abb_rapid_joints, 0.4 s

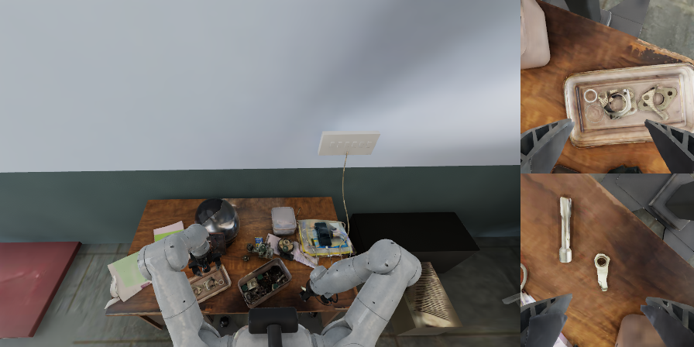R joints -141 55 98 -133 -60 -11 20, 284 -202 92, 16 7 -98, -61 79 -4, 69. L joints 139 69 -90 -96 -9 -43 -19, 357 273 140, -21 -8 -98, -35 94 0, 70. Camera -71 31 1301, 68 -1 -74, -2 -100 0
T_ROB_R: MoveAbsJ [-140.9,54.8,97.5,-133.0,-60.0,-11.2,20.2], vmax, fine, tool0;
T_ROB_R: g_MoveTo 69.3;
T_ROB_L: MoveAbsJ [139.2,69.4,-90.2,-95.6,-9.4,-43.5,-19.1], vmax, fine, tool0;
T_ROB_L: g_MoveTo 69.7;

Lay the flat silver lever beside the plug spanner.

T_ROB_R: MoveAbsJ [-129.4,53.8,95.1,-138.3,-57.7,-15.1,18.4], vmax, fine, tool0;
T_ROB_R: g_MoveTo 70.3;
T_ROB_L: g_MoveTo 69.5;
